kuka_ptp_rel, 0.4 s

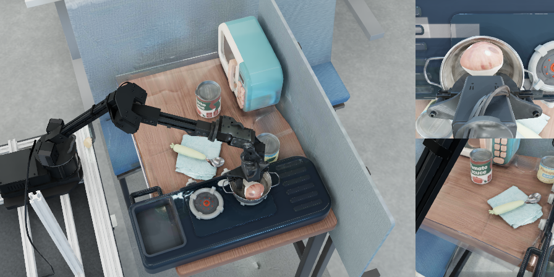R joints -25 44 -32 -3 75 64, 415 -206 76, -1 -11 -99, -100 -1 1, 32. Camera 143 -790 1281, 15 51 -85, 95 -30 -1

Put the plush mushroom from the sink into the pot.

PTP_REL {A1 -0.67, A2 -11.17, A3 5.55, A4 0.02, A5 4.90, A6 -0.94}
GRIP(34.4)
